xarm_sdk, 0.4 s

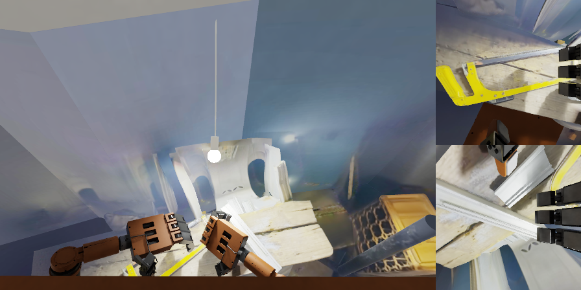R 349 -50 50, 13 -55 -82, -99 -5 -12, 68, tips -132 -44 138, -170 -123 132, -146 -152 130, -122 -178 117. L 263 216 139, -35 39 -85, 88 -18 -44, 121, tips -132 38 143, -216 178 107, -192 209 104, -161 232 94. Base. Camera 84 -1 981, 66 0 -75, 0 -100 0
right.set_servo_cartesian([349.1, -49.6, 50.0, -171.8, -33.6, -91.8])
right.set_gripper_position(505)
right.move_thumb(-131.9, -44.5, 138.4)
right.move_index(-169.6, -123.4, 132.4)
right.move_middle(-145.5, -151.8, 130.1)
right.move_ring(-121.8, -177.7, 117.2)
left.set_servo_cartesian([263.1, 216.5, 139.3, -152.5, -16.0, 70.4])
left.set_gripper_position(850)
left.move_thumb(-131.7, 37.6, 143.0)
left.move_index(-215.9, 177.5, 106.9)
left.move_middle(-192.0, 209.2, 104.0)
left.move_ring(-160.8, 232.3, 94.1)
base.move(0.0, 0.0, 0.0)

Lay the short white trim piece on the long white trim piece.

right.set_servo_cartesian([350.2, -48.8, 46.0, -171.8, -33.6, -91.8])
right.set_gripper_position(498)
right.move_thumb(-131.9, -44.4, 138.5)
right.move_index(-170.4, -124.1, 132.2)
right.move_middle(-145.7, -152.0, 130.1)
right.move_ring(-122.1, -178.0, 117.1)
left.move_thumb(-131.4, 37.6, 143.1)
left.move_index(-215.6, 177.3, 107.2)
left.move_middle(-191.7, 208.9, 104.4)
left.move_ring(-160.4, 231.9, 94.5)
base.move(-0.1, 0.0, 0.0)
